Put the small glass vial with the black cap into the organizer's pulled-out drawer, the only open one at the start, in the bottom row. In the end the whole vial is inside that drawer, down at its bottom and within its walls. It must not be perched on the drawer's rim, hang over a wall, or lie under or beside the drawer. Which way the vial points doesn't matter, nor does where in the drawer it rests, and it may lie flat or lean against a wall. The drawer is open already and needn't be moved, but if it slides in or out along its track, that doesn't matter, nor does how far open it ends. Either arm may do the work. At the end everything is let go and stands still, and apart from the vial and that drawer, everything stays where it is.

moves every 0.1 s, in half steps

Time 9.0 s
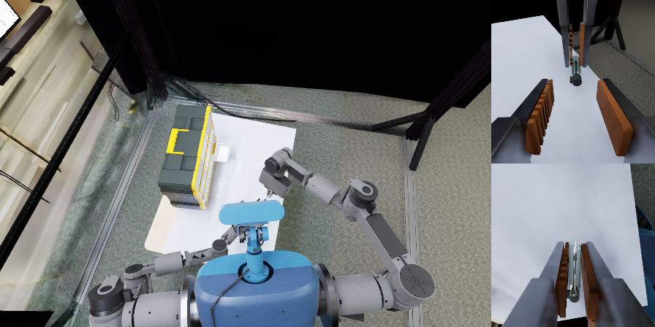C564 R522798358485597482578500437008 L514794348557541572578500438028

hold
hold
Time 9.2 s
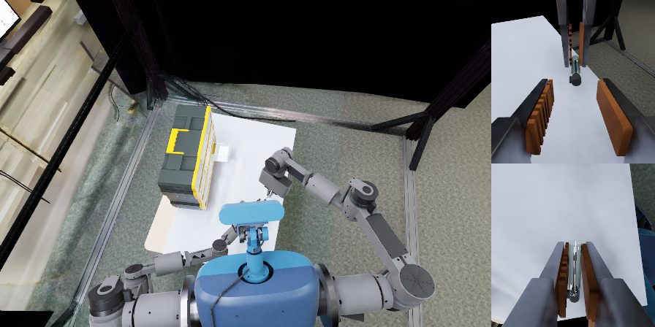C564 R522798358485597482578500438008 L515794348557541571578500438028

hold
L507504507
L513508517
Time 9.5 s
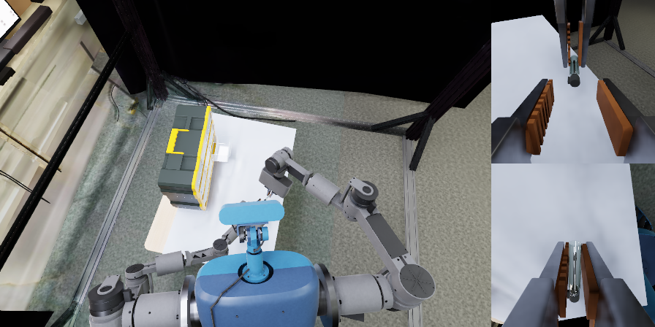C564 R522798358485597482578500438008 L516794349557541571578500438028

L515508519
L513508517
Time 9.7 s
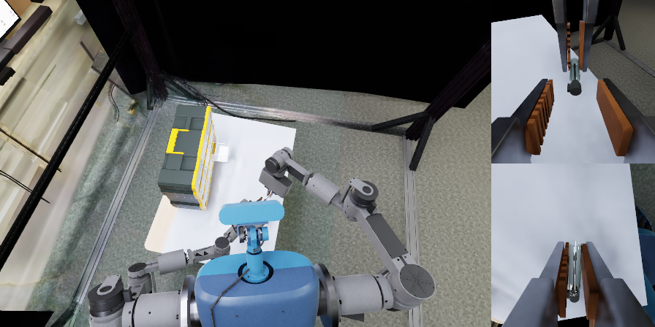C564 R522798358485597482578500438008 L517795351557541571578500438028

L510506512
L508504510
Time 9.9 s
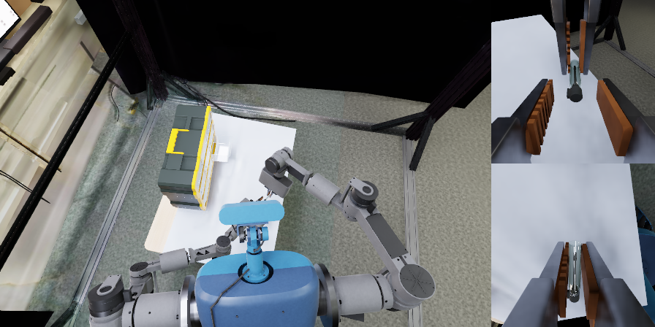C564 R522798358485597482578500438008 L518796352557541571578500438028

L505502505
hold
